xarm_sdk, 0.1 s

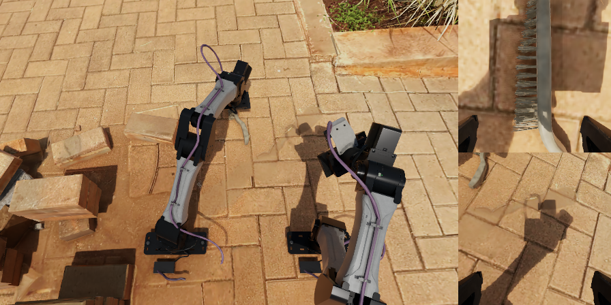R 207 -240 280, 70 13 -71, 40 -89 23, 82. L 520 45 68, 35 5 -93, 12 -99 -1, 76. Camera -170 34 966, 47 2 -88, 0 -100 -2
right.set_servo_cartesian([207.3, -240.1, 280.0, 161.8, -41.9, 36.7])
right.set_gripper_position(776)
left.set_servo_cartesian([519.6, 44.6, 67.9, -179.7, -20.8, 7.0])
left.set_gripper_position(721)

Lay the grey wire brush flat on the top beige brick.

right.set_servo_cartesian([207.6, -241.4, 279.1, 161.8, -41.8, 36.2])
right.set_gripper_position(763)
left.set_servo_cartesian([520.5, 45.0, 68.0, -179.3, -20.8, 7.1])
left.set_gripper_position(723)
